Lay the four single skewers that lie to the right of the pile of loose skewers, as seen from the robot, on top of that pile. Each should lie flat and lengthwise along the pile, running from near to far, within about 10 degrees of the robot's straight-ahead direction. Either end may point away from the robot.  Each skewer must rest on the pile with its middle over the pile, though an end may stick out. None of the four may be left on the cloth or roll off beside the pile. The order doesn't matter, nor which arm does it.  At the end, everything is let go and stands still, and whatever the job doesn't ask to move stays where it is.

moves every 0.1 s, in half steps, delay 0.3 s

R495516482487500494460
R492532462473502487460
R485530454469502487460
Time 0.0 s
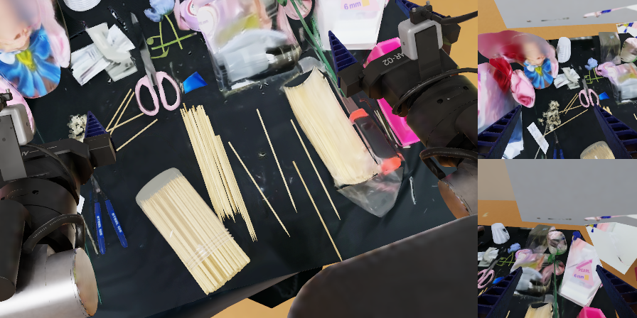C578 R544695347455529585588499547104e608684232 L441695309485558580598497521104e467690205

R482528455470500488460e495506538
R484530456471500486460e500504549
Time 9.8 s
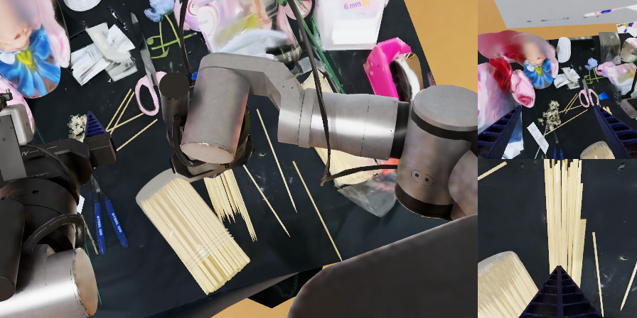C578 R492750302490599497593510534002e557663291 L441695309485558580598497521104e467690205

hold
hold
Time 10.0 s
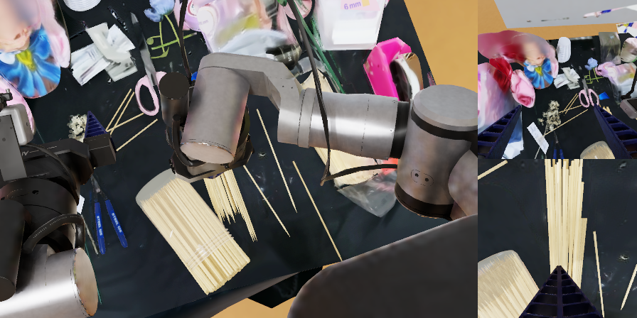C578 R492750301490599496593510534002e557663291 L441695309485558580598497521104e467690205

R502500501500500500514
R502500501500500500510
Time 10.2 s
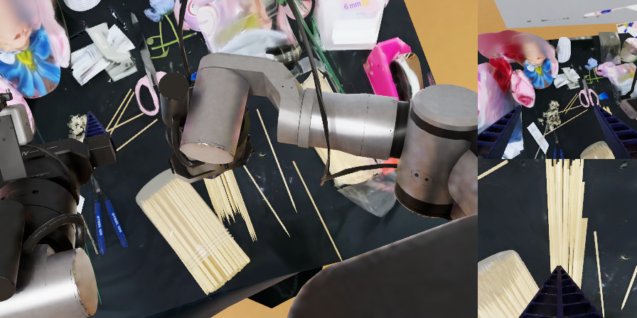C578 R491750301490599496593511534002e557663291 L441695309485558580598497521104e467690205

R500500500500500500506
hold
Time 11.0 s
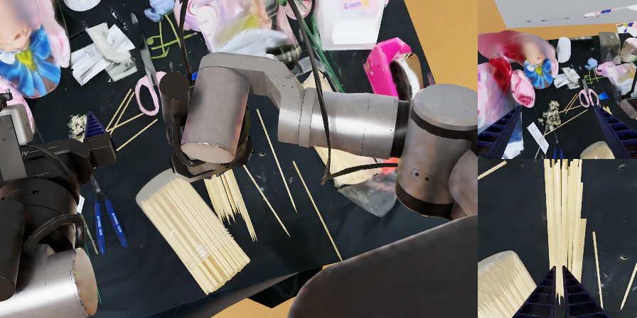C578 R492749301490599496593510534011e557663292 L441695309485558580598497521104e467690205

R542492483502494496523
R540500482502494496505
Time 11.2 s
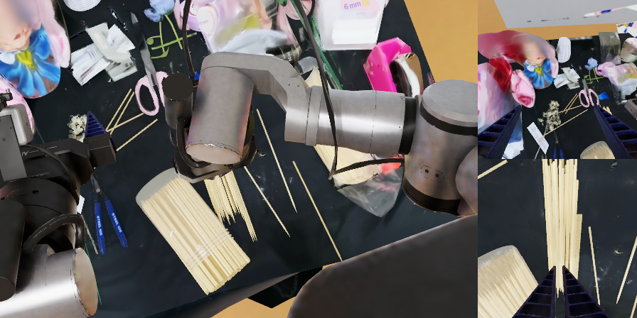C578 R494747301491600497593510535017e560663293 L441695309485558580598497521104e467690205

R556502477504492493500
R561504477502492492500
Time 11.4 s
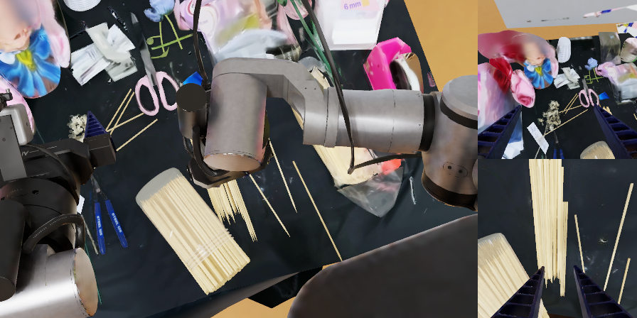C578 R500745299493600497593508537044e565663294 L441695309485558580598497521104e467690205

R548506479501492494500
R543508486503494495500
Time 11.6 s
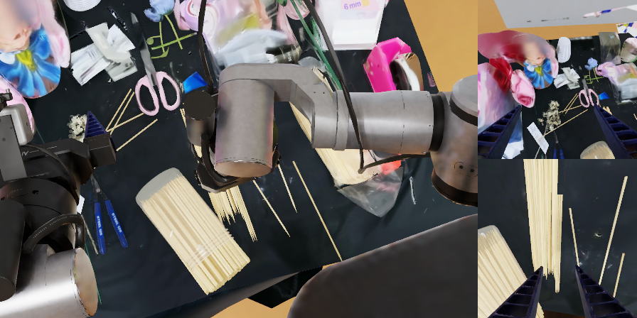C578 R504745297494600498592506539046e569664295 L441695309485558580598497521104e467690205

R538508486502496496500
R530506488501496498500
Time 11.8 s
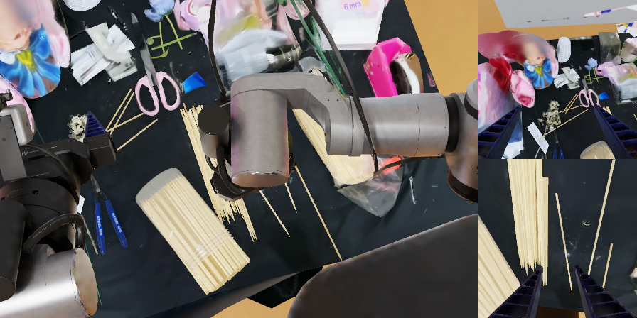C578 R509746295497600499591503541046e573665295 L441695309485558580598497521104e467690205

R519506494
R514508494
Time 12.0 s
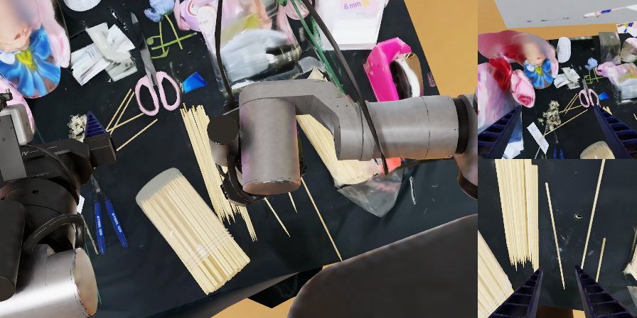C578 R513746293498600500590502543046e576665295 L441695309485558580598497521104e467690205

R513510496
R514512494e508498502
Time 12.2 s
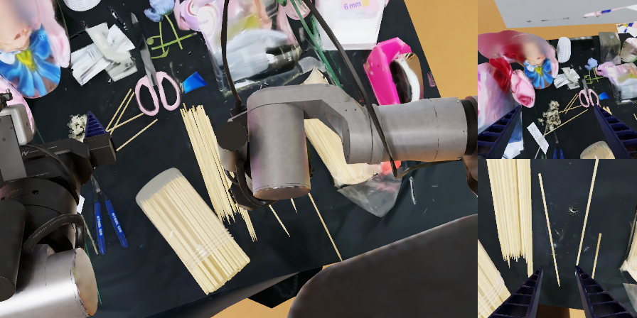C578 R516747292499600500590501544046e578665295 L441695309485558580598497521104e467690205

R513510496
R513508497
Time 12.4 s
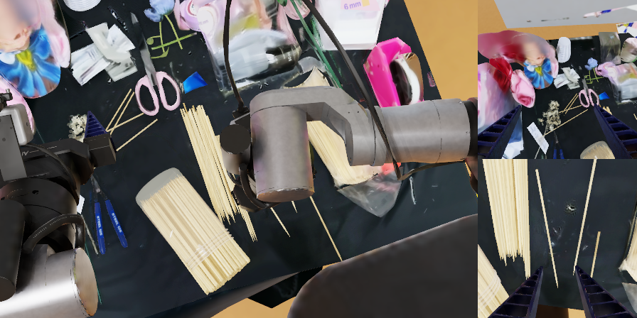C578 R517748292499600500590501544046e579666295 L441695309485558580598497521104e467690205

R511508496
R509508496
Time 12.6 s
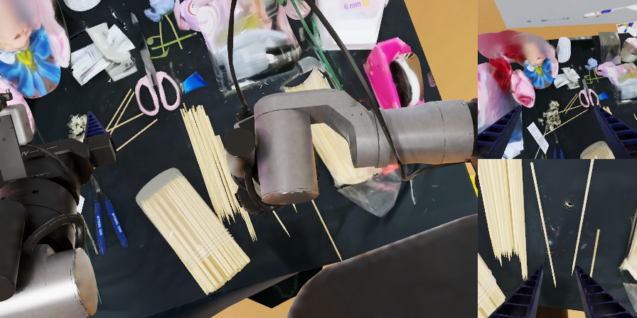C578 R518749291499600500590501544046e580666295 L441695309485558580598497521104e467690205

R505504498
hold
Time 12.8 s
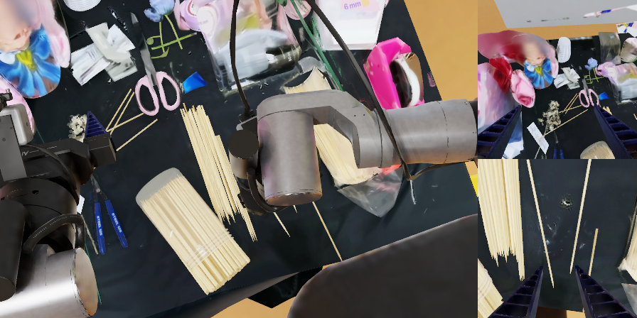C578 R519749291499600500590501544046e581665295 L441695309485558580598497521104e467690205

hold
hold
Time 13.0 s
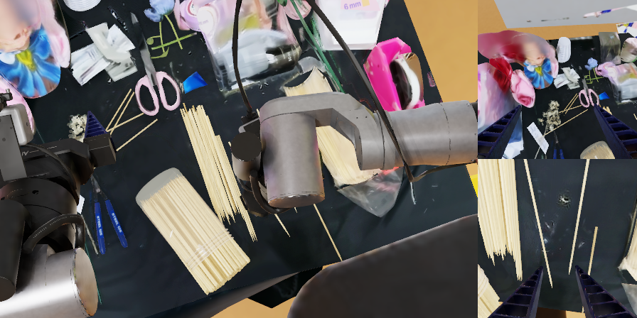C578 R520750291499600500590501544046e581666295 L441695309485558580598497521104e467690205

R499506502
R496512503499502497500
R498510504
R499506502
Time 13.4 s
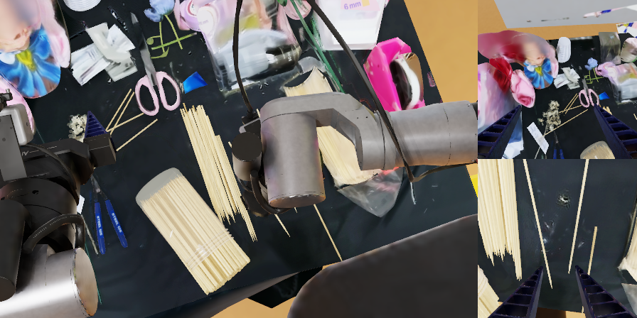C578 R520750291499600500590501544046e581666294 L441695309485558580598497521104e467690205

R499506502
R498508499
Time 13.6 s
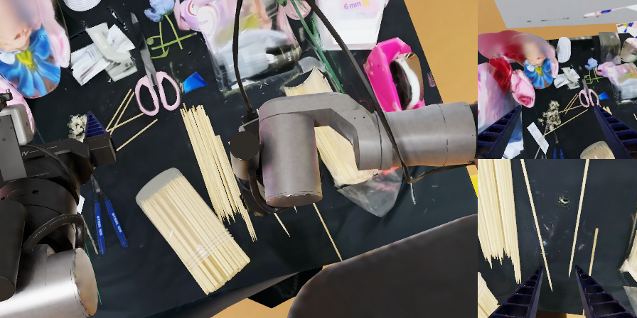C578 R520751291500600500590500543046e581666294 L441695309485558580598497521104e467690205

R498508499
R500508500
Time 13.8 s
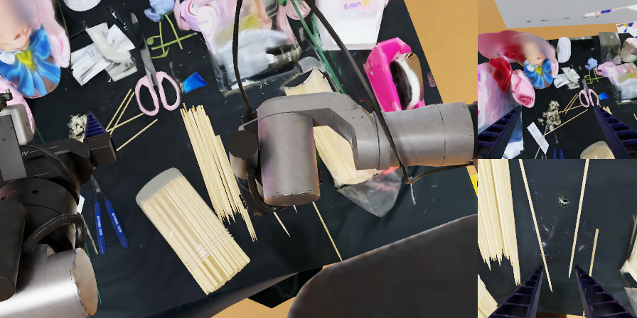C578 R520752291500600500590500543046e580666294 L441695309485558580598497521104e467690205

R500508500
R501508498
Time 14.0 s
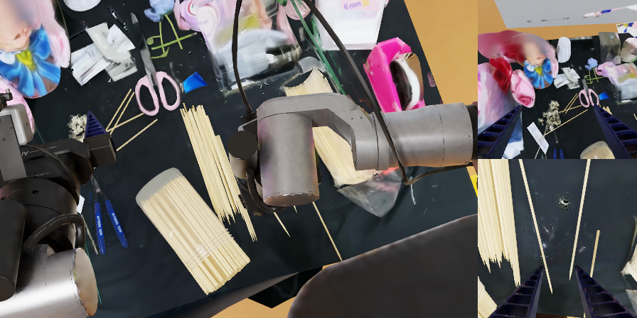C578 R520753291500600500590500543046e580666294 L441695309485558580598497521104e467690205

R501508498
R500500500
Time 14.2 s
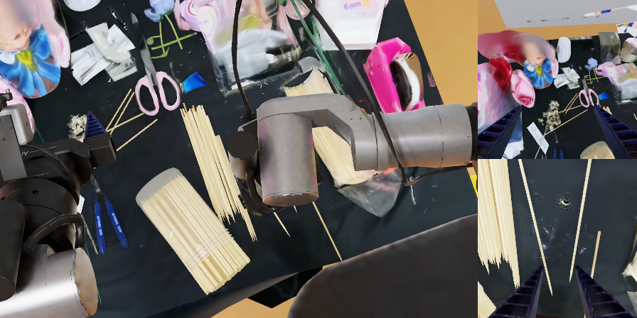C578 R520753291500600500590500543047e580667294 L441695309485558580598497521104e467690205

hold
R500498500
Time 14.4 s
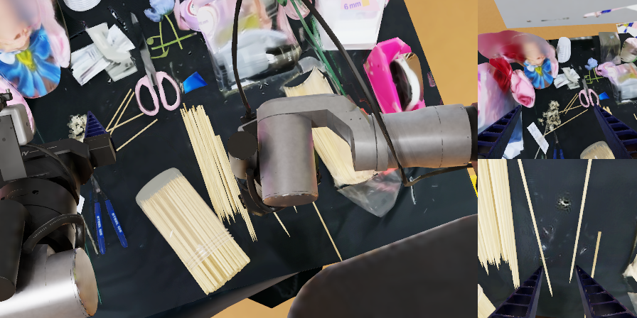C578 R520753291500600500590500543047e580667294 L441695309485558580598497521104e467690205

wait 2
R500498500500500500460
R500498500500500500460
R500498500500500500467
R500498500500500500487
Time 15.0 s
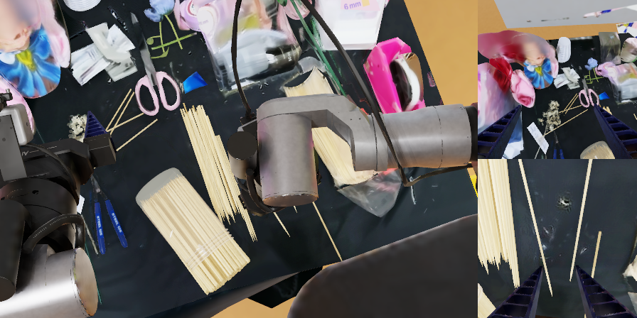C578 R520753291500600500590500544041e580667294 L441695309485558580598497521104e467690205

hold
hold
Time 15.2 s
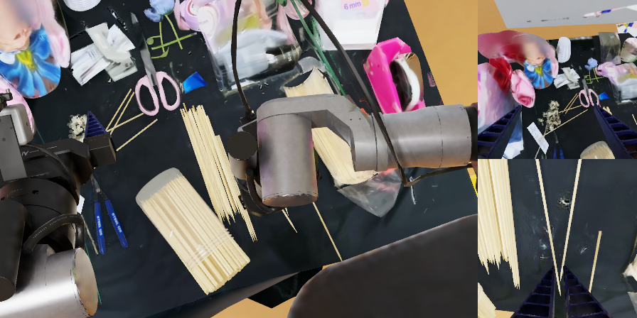C578 R520753291500600500590500544009e580667294 L441695309485558580598497521104e467690205

hold
R496488503
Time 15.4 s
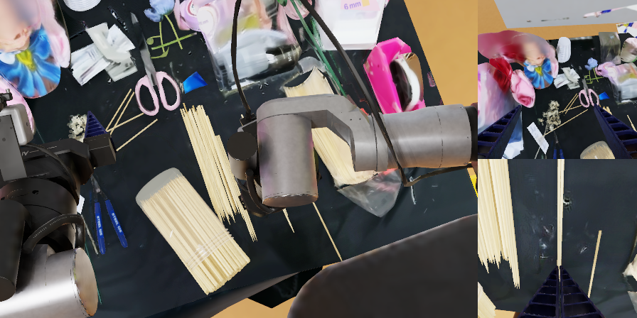C578 R520753291500600500590500544004e580667294 L441695309485558580598497521104e467690205

R494478504
R479464512
R467456517
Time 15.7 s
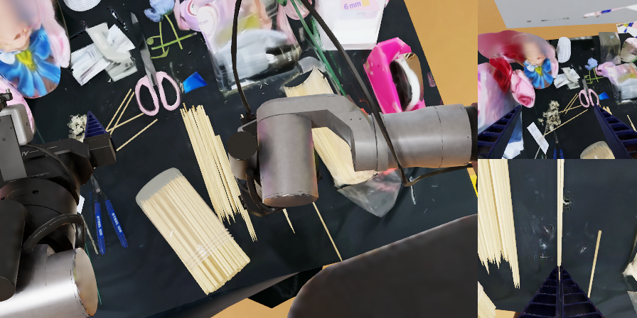C578 R520753291500600499590500544004e580666294 L441695309485558580598497521104e467690205

R473472513
R491492504
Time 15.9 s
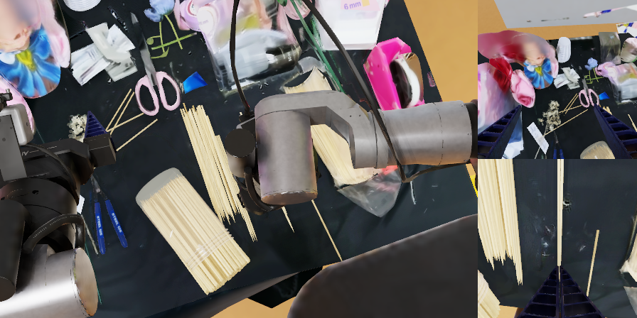C578 R519750292500600499590500544004e579665295 L441695309485558580598497521104e467690205

hold
hold
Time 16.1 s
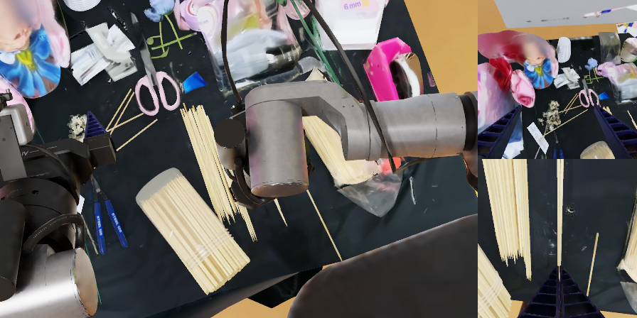C578 R516746293500600500590500544004e577664296 L441695309485558580598497521104e467690205

hold
hold
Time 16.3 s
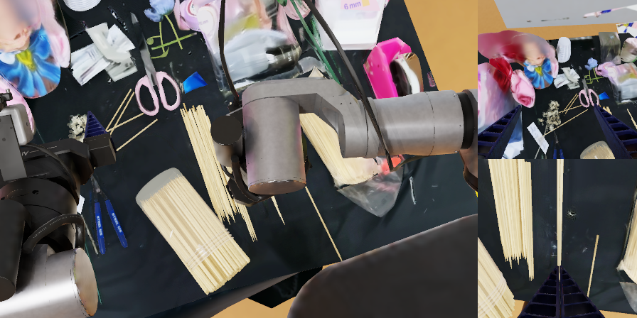C578 R515745294500600500590500543004e576664296 L441695309485558580598497521104e467690205

R484498501498502504498
R466496505496504507498
R444496514496508513498
R438498516496508513498
R456500512496506509498
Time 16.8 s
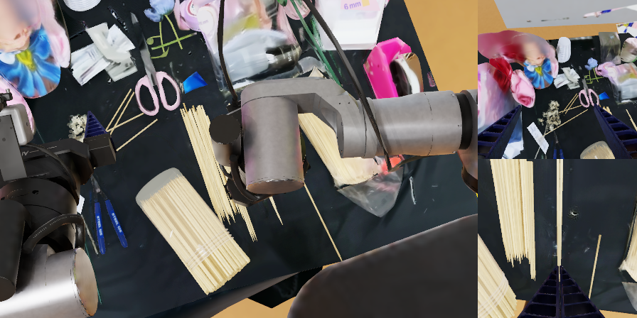C578 R513745294499600499590502543004e575664296 L441695309485558580598497521104e467690205

R464504509496506507498
R466506510498506508498
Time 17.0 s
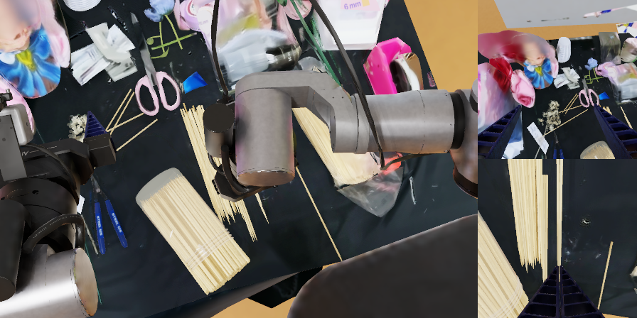C578 R507745295494600497591507540004e573664296 L441695309485558580598497521104e467690205

R467506508498504508498
R473504509497502505498
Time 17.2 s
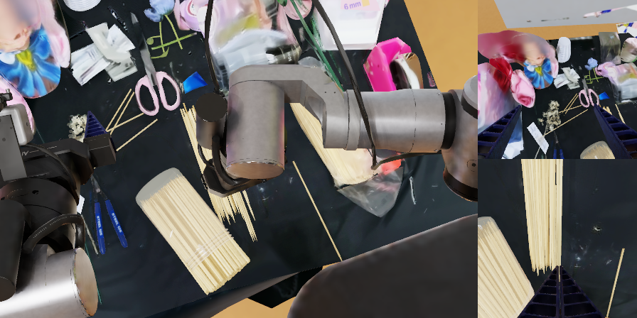C578 R503745296491599496592510538004e570664295 L441695309485558580598497521104e467690205

R484502505
R487504504
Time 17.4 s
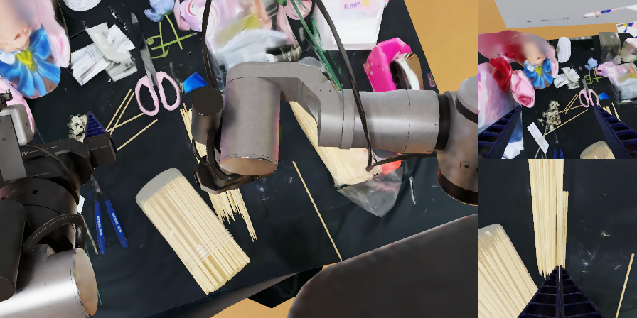C578 R500746296488599495592513537004e569664295 L441695309485558580598497521104e467690205

R487508503
R487510504501502503498
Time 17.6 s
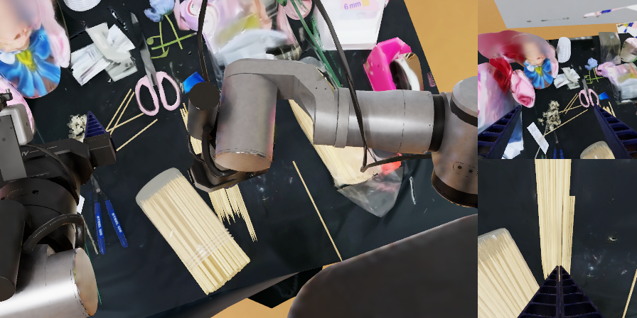C578 R498746297487599494592514536004e567664294 L441695309485558580598497521104e467690205

R488512505
R490512502
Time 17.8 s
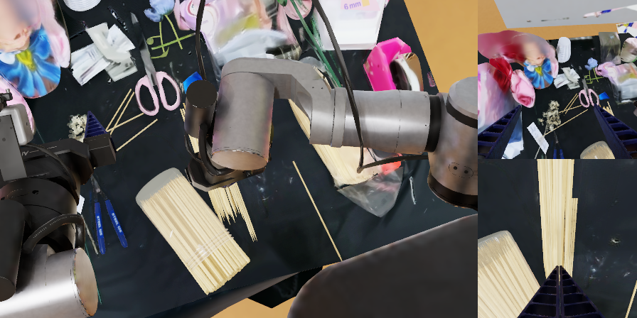C578 R497747297487599494592515536004e566664294 L441695309485558580598497521104e467690205

R493510501
R496506503
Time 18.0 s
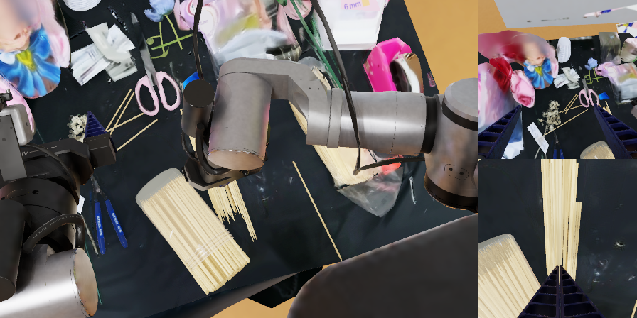C578 R495748298486599494592516535004e565664293 L441695309485558580598497521104e467690205

hold
Re499492506
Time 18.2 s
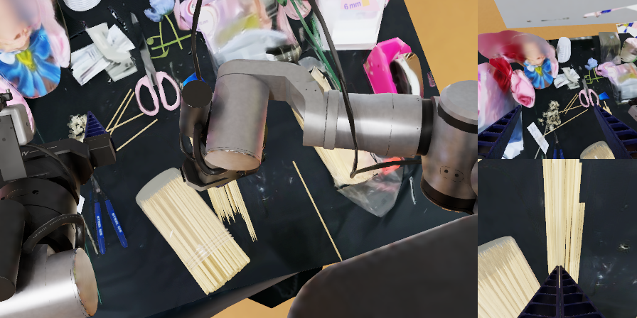C578 R494749298485599494592516535004e564664293 L441695309485558580598497521104e467690205

Re501492507
R502500505
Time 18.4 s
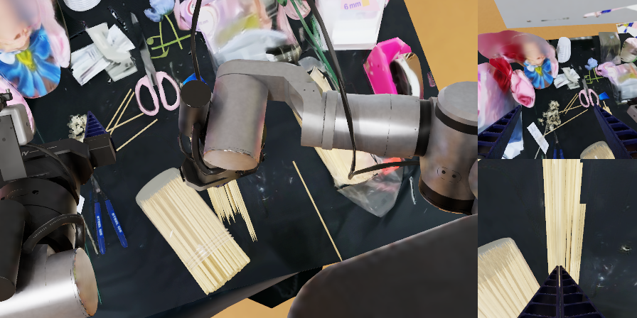C578 R494749298485599494592516535004e564664293 L441695309485558580598497521104e467690205

hold
hold
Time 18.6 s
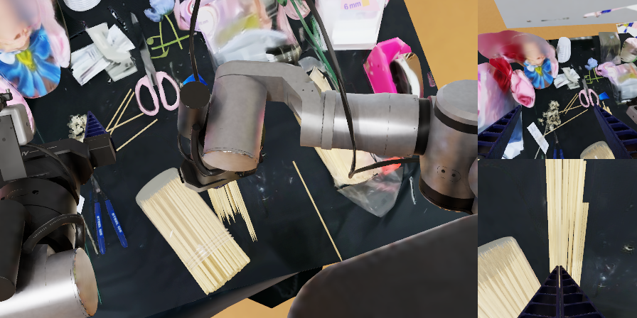C578 R494749297485599494592516535004e564664293 L441695309485558580598497521104e467690205

hold
R500500500500500500514
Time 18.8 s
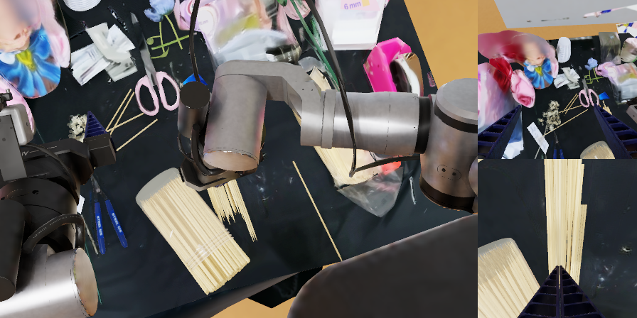C578 R494749298485599494592516535004e564664293 L441695309485558580598497521104e467690205

R502500501500500500509
R500500500500500500505
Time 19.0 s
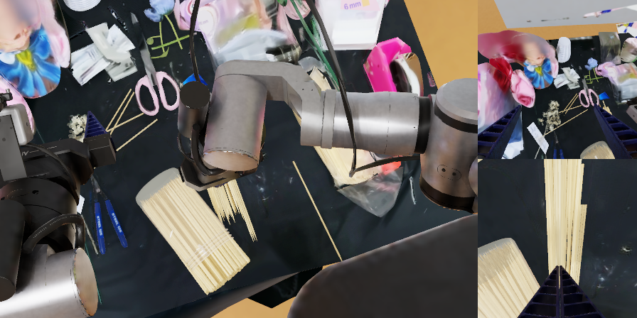C578 R494749298485599494592516535004e564664293 L441695309485558580598497521104e467690205

hold
hold
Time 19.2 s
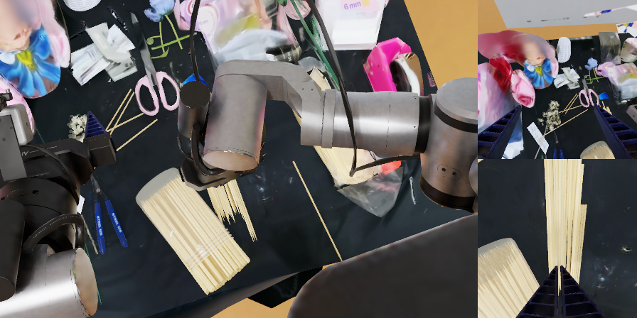C578 R494749298485599494592516535009e564663293 L441695309485558580598497521104e467690205

hold
hold
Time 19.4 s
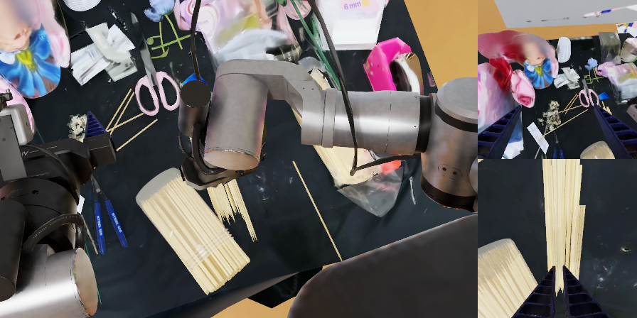C578 R494749298485599494592516535012e564663294 L441695309485558580598497521104e467690205

R509490496
R520480492
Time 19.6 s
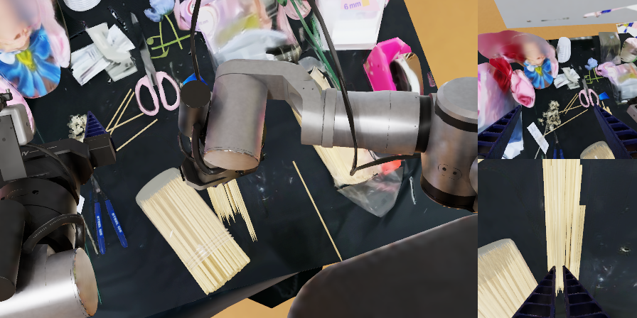C578 R494749298485599495592516535012e564663294 L441695309485558580598497521104e467690205

R547480486502498496500
R563484480501496494500
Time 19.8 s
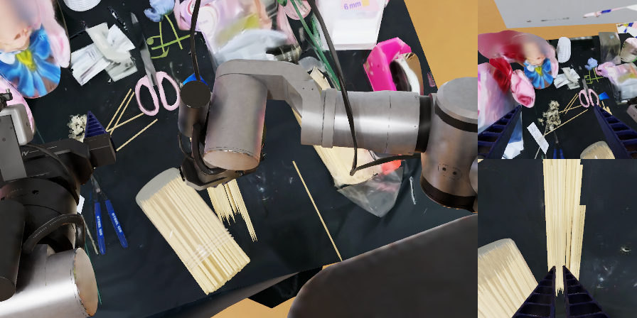C578 R494749298485599495592516535012e564663294 L441695309485558580598497521104e467690205

R548492484501496494500
R546496483503498495500
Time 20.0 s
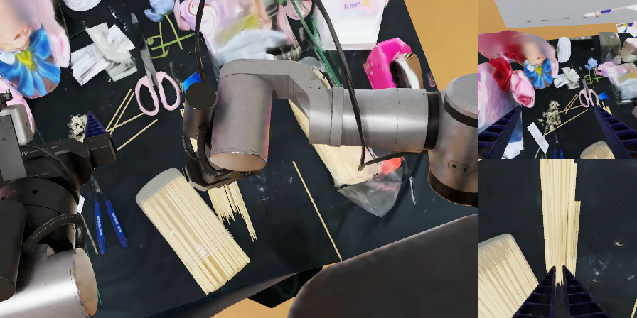C578 R497747297486599495592515535012e568663295 L441695309485558580598497521104e467690205

R560498478504496493500
R567500478502496492500
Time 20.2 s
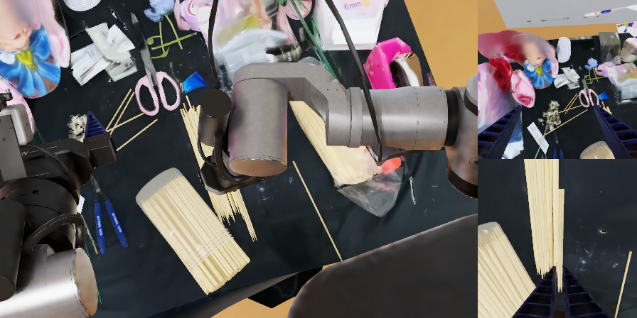C578 R503746296488599495592513536012e572663296 L441695309485558580598497521104e467690205

R563502478502496492500
R569506478504496491500
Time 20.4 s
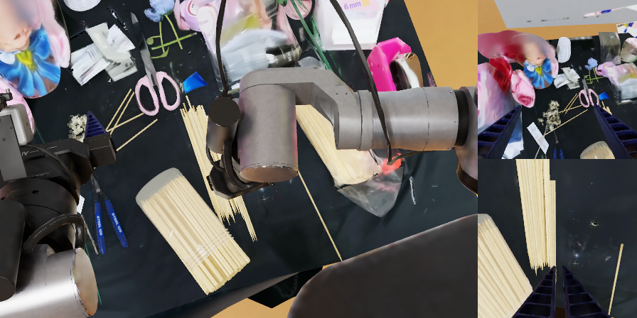C578 R508745294490599496592510537012e576663296 L441695309485558580598497521104e467690205

R564506478504496493500
R555508478501496494500
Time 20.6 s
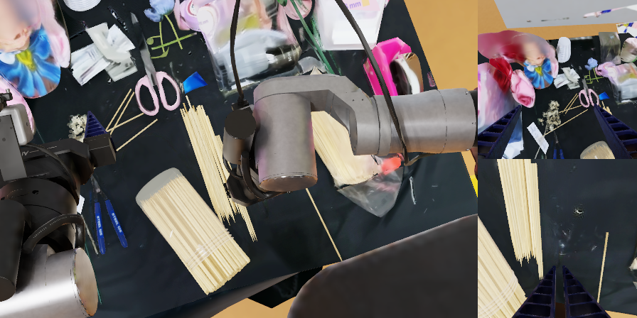C578 R514745292493600497592508538012e580663296 L441695309485558580598497521104e467690205

R548508484
R540508487502498496500
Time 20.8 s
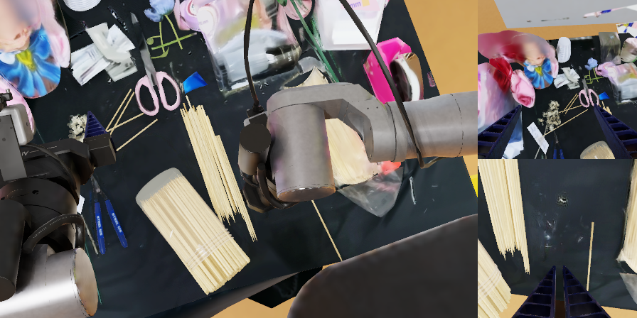C578 R521746290496600499592504539012e585663296 L441695309485558580598497521104e467690205

R532506489
R521504490499498497500
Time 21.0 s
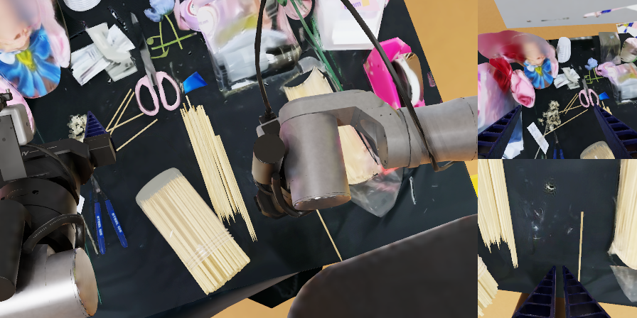C578 R526746288498600499592502540012e588663296 L441695309485558580598497521104e467690205

R518506495
R516508495
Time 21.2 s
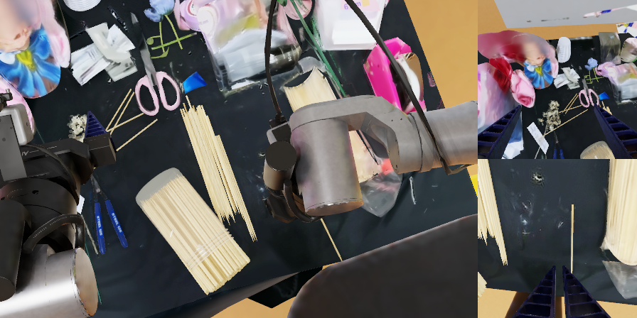C578 R529747287499600500591501540012e591663296 L441695309485558580598497521104e467690205

R516510495e514510489
R514510494
